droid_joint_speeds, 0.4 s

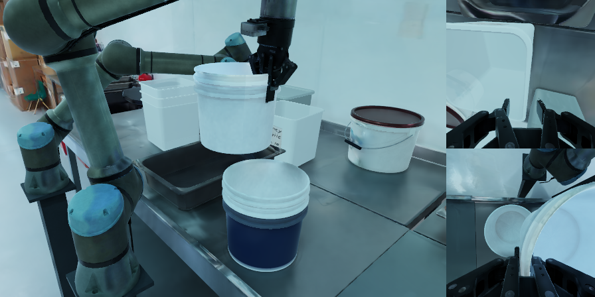R joints 50 -100 82 -70 -86 -40, 391 -439 439, 0 10 -99, 0 99 10, 15. L joints 63 -43 48 -129 -84 -32, 906 38 266, 54 -14 -83, -8 97 -21, 50. Camera -170 -956 611, 59 71 -38, 77 -64 0

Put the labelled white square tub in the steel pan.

[0.61, -0.18, 0.51, -0.38, 0.03, 0.61, 1.00, 0.00, 0.01, -0.01, 0.00, 0.01, -0.01, 0.43]
